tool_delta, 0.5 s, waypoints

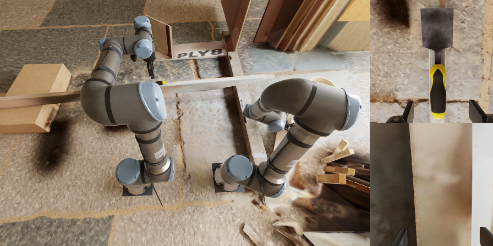R 653 1018 500, 43 88 -19, 81 -47 -35, 87. L -195 751 774, 0 100 0, -12 0 99, 69. Camera 1060, 0 87 49, 100 0 0

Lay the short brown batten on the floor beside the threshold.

R501500513500500500496 L500500500500500500501
